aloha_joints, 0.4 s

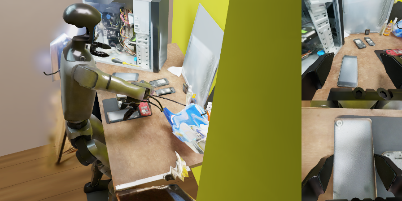R joints -76 -28 95 27 14 -44 75, 145 -42 16, -61 5 -79, 8 100 0, 66. L joints 9 19 78 -40 -16 51 -83, 165 279 177, 90 -35 -25, -35 -94 4, 82. Camera -72 -1047 917, 26 73 -63, 94 -34 -1
[0.157, 0.329, 1.355, -0.706, -0.274, 0.883, -1.451, 1.00, -1.327, -0.486, 1.649, 0.475, 0.241, -0.766, 1.303, 0.81]

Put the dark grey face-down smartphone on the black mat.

[0.157, 0.329, 1.355, -0.706, -0.274, 0.883, -1.451, 1.00, -1.322, -0.482, 1.653, 0.484, 0.232, -0.776, 1.298, 0.99]
